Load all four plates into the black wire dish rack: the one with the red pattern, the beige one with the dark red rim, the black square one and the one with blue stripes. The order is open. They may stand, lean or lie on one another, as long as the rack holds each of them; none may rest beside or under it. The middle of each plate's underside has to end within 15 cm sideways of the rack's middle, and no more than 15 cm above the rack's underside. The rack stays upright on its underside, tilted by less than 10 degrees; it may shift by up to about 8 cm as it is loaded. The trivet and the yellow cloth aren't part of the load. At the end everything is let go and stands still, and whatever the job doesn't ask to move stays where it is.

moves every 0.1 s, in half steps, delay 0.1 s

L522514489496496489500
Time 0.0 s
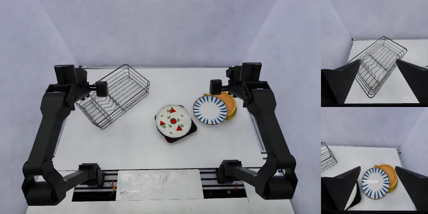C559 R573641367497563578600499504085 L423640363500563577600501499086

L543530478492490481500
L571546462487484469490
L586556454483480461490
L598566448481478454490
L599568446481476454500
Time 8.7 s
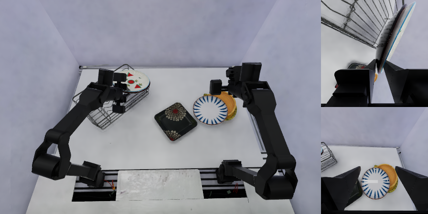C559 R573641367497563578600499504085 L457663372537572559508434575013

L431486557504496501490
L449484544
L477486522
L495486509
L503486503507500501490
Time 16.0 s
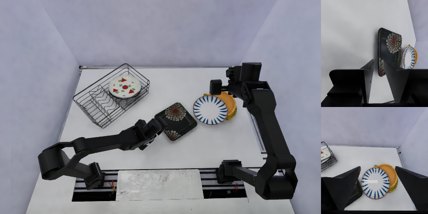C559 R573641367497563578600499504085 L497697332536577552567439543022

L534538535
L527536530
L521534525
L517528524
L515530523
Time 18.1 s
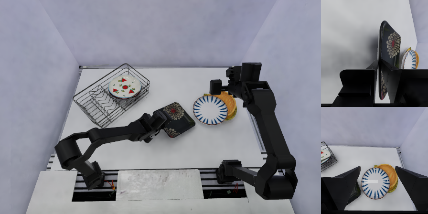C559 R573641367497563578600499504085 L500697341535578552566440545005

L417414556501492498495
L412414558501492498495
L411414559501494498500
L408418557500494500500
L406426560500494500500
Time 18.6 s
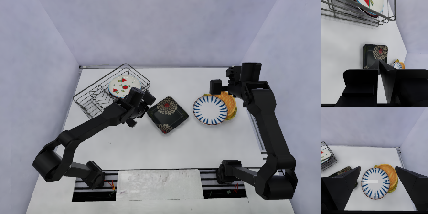C559 R573641367497563578600499504085 L480675356534576555562438548000

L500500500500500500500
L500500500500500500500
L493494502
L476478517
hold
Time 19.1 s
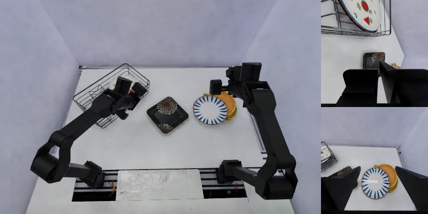C559 R573641367497563578600499504085 L473669361533576556561438549000

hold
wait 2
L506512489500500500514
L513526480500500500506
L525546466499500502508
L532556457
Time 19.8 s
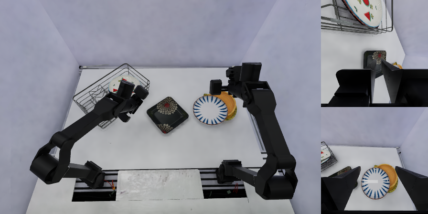C559 R573641367497563578600499504085 L475673358533576555561438549006

L539570444499502502513
L543576440500502500505
L541572443500502500510
L536564449500502500506
L526546464500500500506
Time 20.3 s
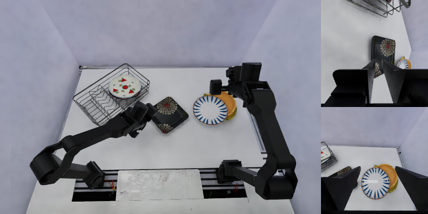C559 R573641367497563578600499504085 L485689344533577555562438548018

L520536472
L508518486
L501506496
hold
hold
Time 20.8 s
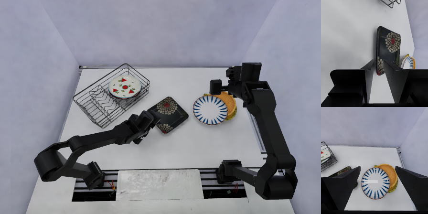C559 R573641367497563578600499504085 L488695339533577555562439548020

hold
L507514511499502502500
L514526521497502503500
L521538532496502505500
L522542536
L519538531
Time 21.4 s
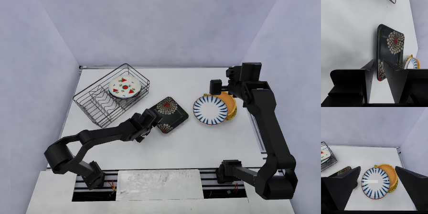C559 R573641367497563578600499504085 L490701344532579553564441549020

L516532525499500502500
L514526521
L512524520
L510520516500500500496
L508516512
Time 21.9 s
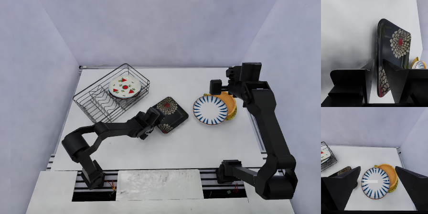C559 R573641367497563578600499504085 L494709350531579552565442549020

L505508507500500500480
L502502501500502500486
L502500501500502500492
L498504499500500500492
L500502500500500500492
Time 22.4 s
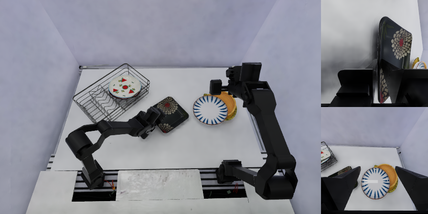C559 R573641367497563578600499504085 L494710351531579552565442549008

hold
hold
hold
hold
L498480496
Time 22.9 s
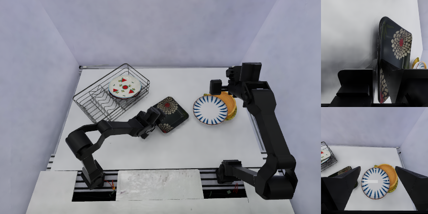C559 R573641367497563578600499504085 L494710351531579553565442549008

L497460495
L491438498
L487426497501500498494
L470412509501498498495
L457404522503496497495
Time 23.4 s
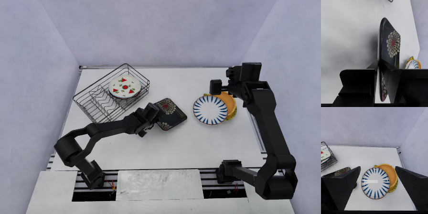C559 R573641367497563578600499504085 L492699350531580551566443549005

L446390536505494497495
L440386539505494497495
L435388543504496495495
L431392545504496495495
L420408551504496495495
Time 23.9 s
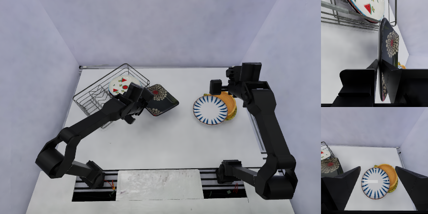C559 R573641367497563578600499504085 L478673359530579554562441551005

L410424558505494494495
L399454568505492494495
L397474571507494495495
L394494574505494497495
L394504574505494497495
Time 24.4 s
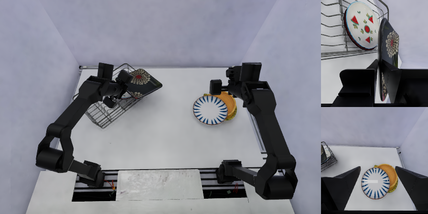C559 R573641367497563578600499504085 L454662375530576557557437553005

L401504569505494497495
L406502566505496497495
L430502552505496497495
L449498538504498495495
L475494521
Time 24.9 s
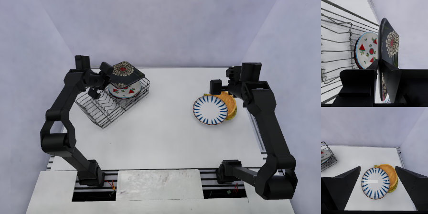C559 R573641367497563578600499504085 L432665390530574560552434555005

L491492508
L500494500
L502494501
L499492502
L500492503
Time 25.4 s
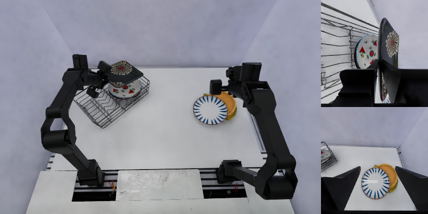C559 R573641367497563578600499504085 L430665392531574560551434555005

L502494501
hold
hold
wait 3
L500522500500498500495
L502542501
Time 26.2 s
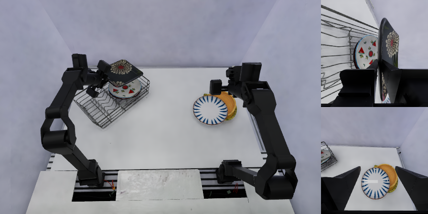C559 R573641367497563578600499504085 L430665392531573561551433554005

L502564501495498506495
L500574500492498509495
L498570499489500514495
L500562497486500514495
L497546497483500517495
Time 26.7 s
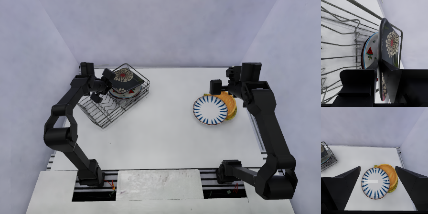C559 R573641367497563578600499504085 L430680392525578557555440558005

L497542497481500518495
L496530499483500517495
L498528496486500514495
L498518496491500508495
L500514497
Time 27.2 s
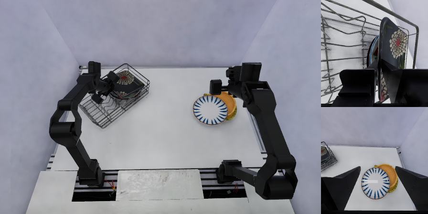C559 R573641367497563578600499504085 L430686391515587548562454564005

L500508497
L500508497
L500510497
L500510497
L501508496
L500504497
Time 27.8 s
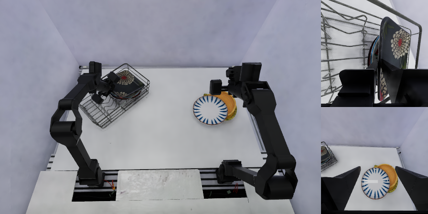C559 R573641367497563578600499504085 L430687391515587547562455564006

hold
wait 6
L499500502500500500515
L500500500501500498515
L499500502500500500513
L500494503
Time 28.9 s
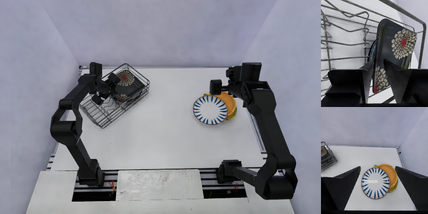C559 R573641367497563578600499504085 L429688390515588545563457565023

L502494504
hold
hold
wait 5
L498480490
L495464481
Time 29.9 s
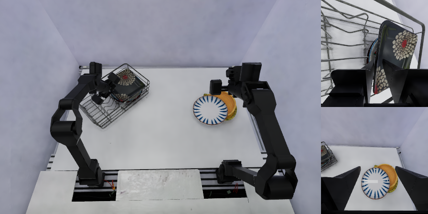C559 R573641367497563578600499504085 L429687391514588545563456565019

L531454468502508491500
L564458462503514484500
L601480458501516483500
L618498459501514483500
L628508459501512486506
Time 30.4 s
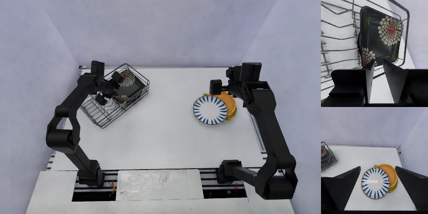C559 R573641367497563578600499504085 L444678383527585546564449558019

L627508461503512487506
L628508459502512488507
L627508461500512487500
L623510458500510487500
L625514456502510488500
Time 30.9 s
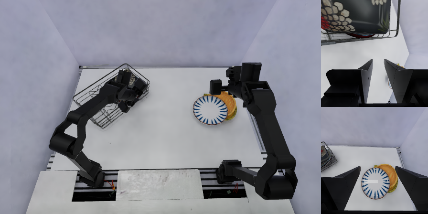C559 R573641367497563578600499504085 L476680372541580543563440550027

L623518455500510490500
L623518455502510491500
L622520454502508491500
L622520454502508491500
L623520455500508490500
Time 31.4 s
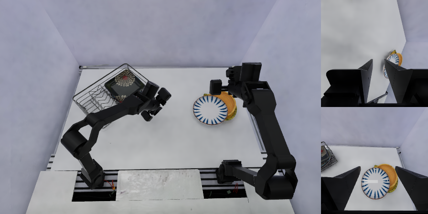C559 R573641367497563578600499504085 L507684361552575541562434543027

L623522452499508492500
L618518456501506493500
L611518458501506493500
L583516470502506494500
L562512478501504496500
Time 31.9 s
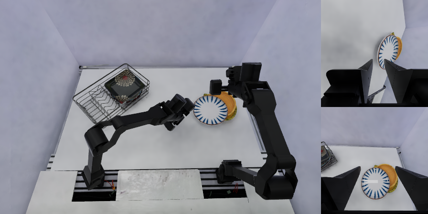C559 R573641367497563578600499504085 L537689349559571538560430538027

L530508491
L508504499
L496504502
L497504503
L499504502
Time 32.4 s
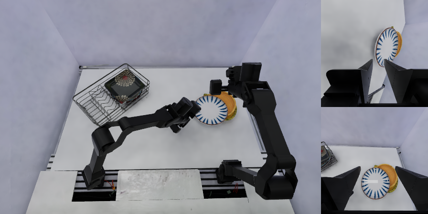C559 R573641367497563578600499504085 L542690348561570537559429537027

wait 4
L508514506
L520526511
L530540517
L539548521
L535542520
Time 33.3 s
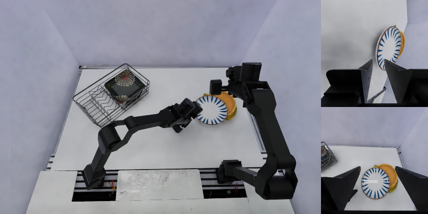C559 R573641367497563578600499504085 L547696350561570537560429537027

L529532515
L524526514
L524526514
L523526513
L521522512
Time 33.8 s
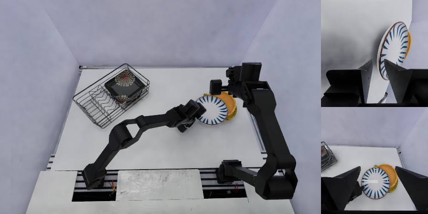C559 R573641367497563578600499504085 L553704354561570537560429537027

L511514506499502502473
L504504501500502500473
L500500500500500500486
L498506499499500502490
L497506497499500502490
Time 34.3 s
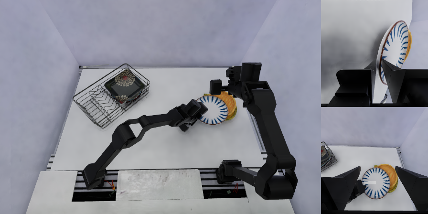C559 R573641367497563578600499504085 L556705356561570537559428537010

L498506499499500502490
L498506499
L498504499
L498504499
L498504499
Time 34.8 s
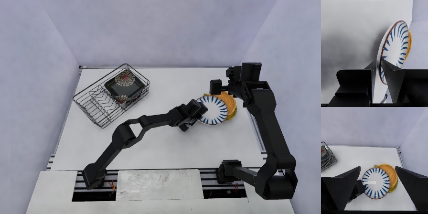C559 R573641367497563578600499504085 L556705356561570537559428537010

hold
hold
L497482497
L495462496
L483440499501498498490
L472426503501494498491
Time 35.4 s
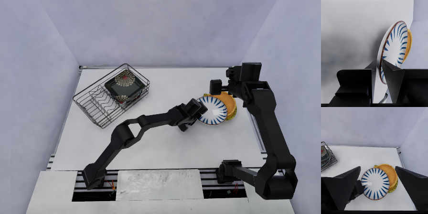C559 R573641367497563578600499504085 L554703355560572536561430538009

L440424514501486498493
L414428524503478497493
L397426533504474495493
L393424534503472497493
L391424533503472497493
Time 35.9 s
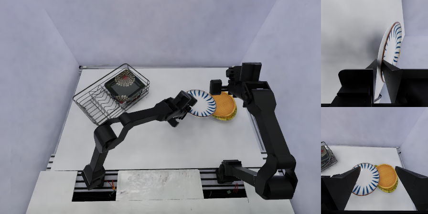C559 R573641367497563578600499504085 L535688359552572545555431547007

L391428530503472497493
L390428532503472497493
L390430532503472497493
L384438535504472498493
L383444534504472498493
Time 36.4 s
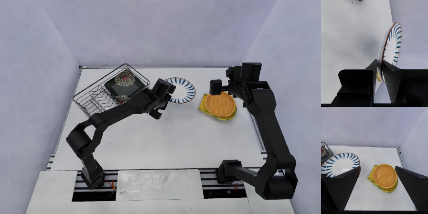C559 R573641367497563578600499504085 L507673366540573556543431559007

L380456534503472497493
L379464536503472497493
L377476538504474498493
L377480538504474498493
L377486538504474498493
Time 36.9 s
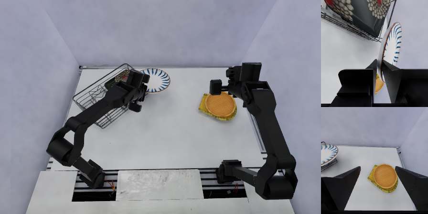C559 R573641367497563578600499504085 L477667375525573564527431567007

L377484538504474498493
L383486534504476498493
L391486533504478498493
L416488525503484500493
L438486520503488500493
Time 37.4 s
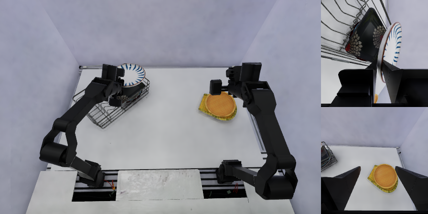C559 R573641367497563578600499504085 L448666383511573568512432572007

L470484512506494499493
L491486508
L502486504
L500486503
L500488503
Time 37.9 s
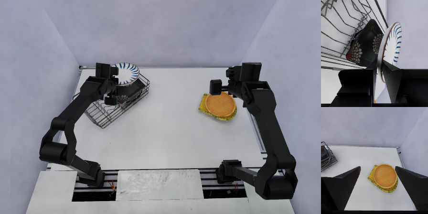C559 R573641367497563578600499504085 L442666385509573568510432572007

L502486504
L500490503
L499492502
hold
hold
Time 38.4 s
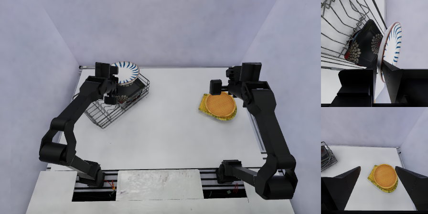C559 R573641367497563578600499504085 L442665385509572569509430571007

hold
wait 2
L500516503
L501534506
L499556504492498501493
L499566504486498502493
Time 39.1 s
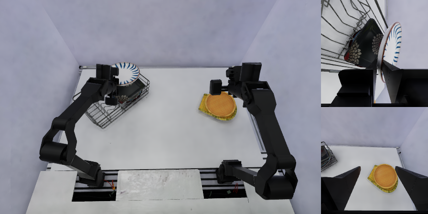C559 R573641367497563578600499504085 L442669386509572569509430571007

L499564502483498502493
L500558500480500502493
L501546498478500502493
L498538496475500503493
L498538493472500503493
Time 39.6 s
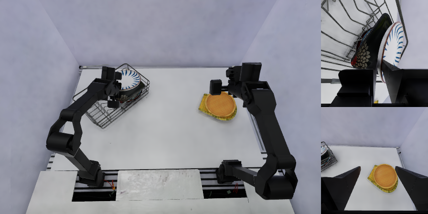C559 R573641367497563578600499504085 L442681386507581558510442581007

L498540490472500503493
L498534490478500502492
L499528492483500502492
L499518494489500501491
L499512494494500501491
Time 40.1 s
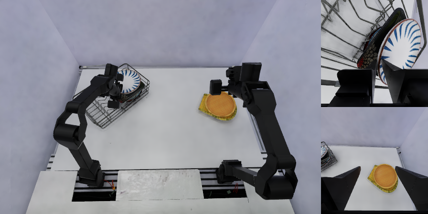C559 R573641367497563578600499504085 L442687385505590543511456589009

L501508496
L498508496
L498510496
L501508496
L500508497
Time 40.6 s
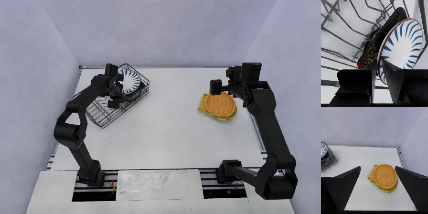C559 R573641367497563578600499504085 L442687385505590543511457590009

L498506499
L500504497
hold
hold
hold
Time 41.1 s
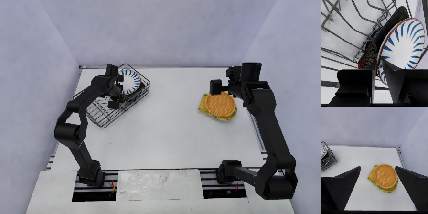C559 R573641367497563578600499504085 L442688385505591542511458590010

hold
L500500500500500500515
L500500500500500500515
L500500500500500500514
L499496502
L502494501
hold
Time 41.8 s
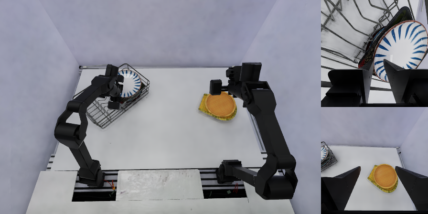C559 R573641367497563578600499504085 L442688384505591541511459590024

hold
L498484493
L497468485
L497444469500500500514
L495426455500500500514
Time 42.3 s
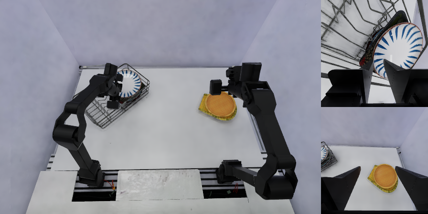C559 R573641367497563578600499504085 L442684382505591541511458590027

L494422447500500500540
L492426443500500500530
L492444455500500500534
L495456468500500500514
L495480483500500500509
